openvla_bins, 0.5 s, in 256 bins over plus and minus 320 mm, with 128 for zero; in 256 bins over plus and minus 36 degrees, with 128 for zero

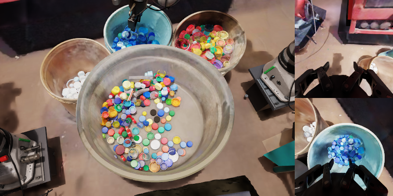R -56 -345 956, -13 36 93, 37 -85 38, 61. L -723 -216 656, -17 -4 99, 95 -27 15, 89. Camera 1101, 0 -41 -91

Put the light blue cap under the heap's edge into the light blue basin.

128 121 113 129 128 128 255 128 128 128 128 128 128 255
